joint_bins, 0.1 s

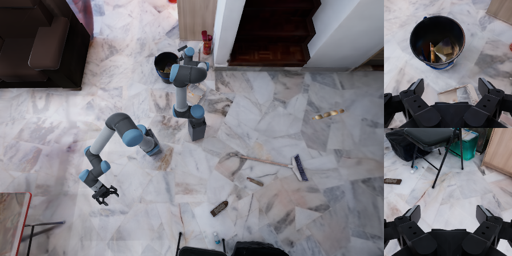R joints -253 -84 122 -124 -40 -95, 440 -579 625, 72 27 -64, 35 -94 0, 85. L joints -27 -77 121 -158 -72 -36, -597 323 576, -49 -10 -87, -21 98 1, 85. Camera 603 -21 2149, -30 11 -95, 34 94 0

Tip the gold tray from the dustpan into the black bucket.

128 128 128 128 128 128 254 128 128 128 128 129 127 254
